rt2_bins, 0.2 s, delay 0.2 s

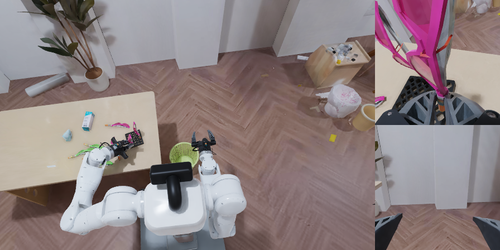R 478 -179 75, 99 3 -13, 2 -100 -4, 85. L 448 263 83, 57 -60 -56, -81 -52 -27, 10. Camera -193 -44 1326, 51 -3 -86, -10 -99 -2

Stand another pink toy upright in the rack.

0 128 128 128 128 128 128 0 128 129 128 129 128 128 255
